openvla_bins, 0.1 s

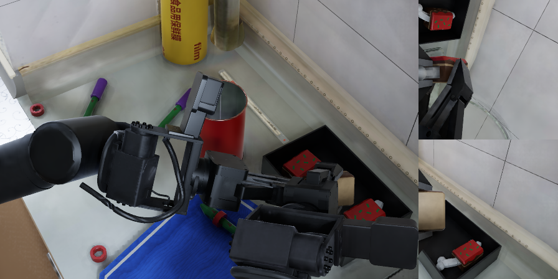R 160 66 805, 41 -22 88, 2 97 24, 42. L 110 70 796, 96 19 22, 17 22 -96, 16. Camera 829, 0 -65 -76

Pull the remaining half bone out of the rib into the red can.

128 128 128 128 128 128 0 122 129 128 129 128 128 0
